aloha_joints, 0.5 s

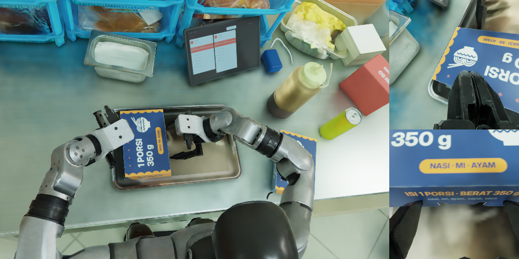R joints -79 -38 61 6 49 39 44, 283 55 32, -6 70 -71, 100 7 -1, 81. L joints 12 100 20 -16 -60 10 -42, 283 174 110, 52 -63 -58, -85 -43 -31, 0. Camera -3 194 849, 36 -23 -91, -7 -97 22
[0.207, 1.741, 0.355, -0.280, -1.054, 0.176, -0.736, 0.00, -1.380, -0.657, 1.071, 0.098, 0.856, 0.681, 0.767, 0.99]

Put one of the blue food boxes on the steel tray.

[-0.136, 1.404, 0.257, -0.379, -0.744, 0.569, -0.947, 0.00, -1.380, -0.657, 1.071, 0.098, 0.856, 0.681, 0.767, 1.00]
